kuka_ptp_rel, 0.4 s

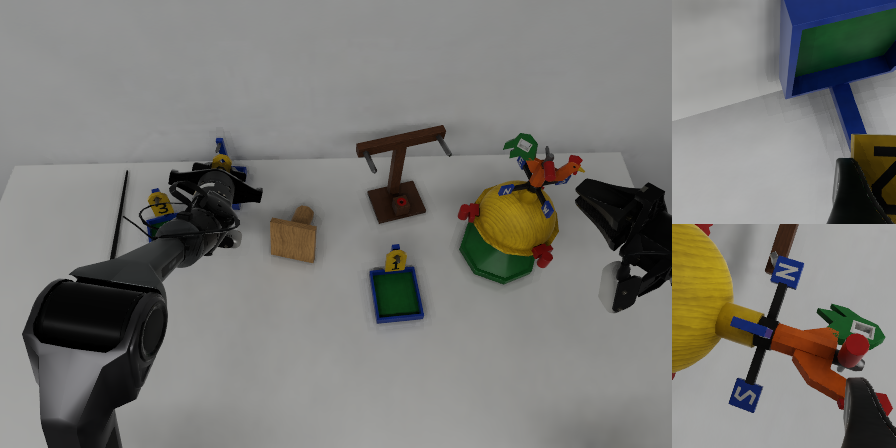R joints -23 74 -39 -84 -53 -45, 355 -258 267, 82 52 -23, 5 34 94, 22. L joints -9 121 -74 -60 -17 -111, 552 243 82, 83 9 -56, 9 95 29, 32. Camera 18 67 782, 52 -2 -86, -4 -100 0

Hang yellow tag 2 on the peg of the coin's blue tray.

R: PTP_REL {A1 -0.16, A2 0.05, A3 -0.30, A4 -0.48, A5 -0.13, A6 0.40}
R: GRIP(22.0)
L: PTP_REL {A1 0.36, A2 2.27, A3 -2.55, A4 -0.51, A5 -0.24, A6 0.46}
L: GRIP(28.2)
